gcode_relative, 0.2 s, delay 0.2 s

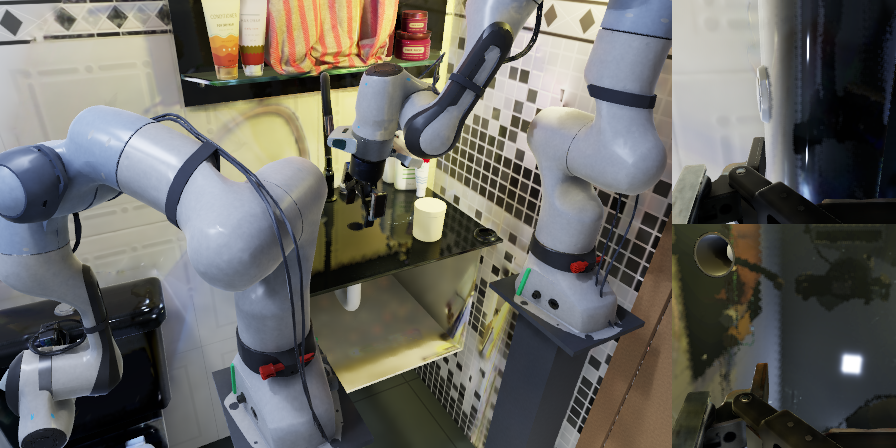R 304 2 297, 17 4 -98, -98 -2 -17, 88. L 479 689 32, 99 -1 -17, -17 0 -99, 88. Camera -545 455 836, 78 -37 -51, -42 -91 0

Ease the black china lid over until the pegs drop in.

T2 G91 G1 X-0.5 Y-0.3 Z-0.2 A0.0 B-0.3 C-0.1 S47.7
